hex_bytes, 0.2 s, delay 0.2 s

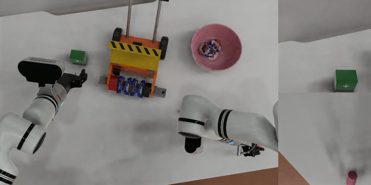R 337 938 99, 69 72 -8, 12 0 99, 25. L -192 892 293, 10 76 64, 99 0 -15, 58. Camera 975, 0 97 25, 100 0 0

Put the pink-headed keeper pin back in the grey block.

82C80B82880080080098C800800800800800800007
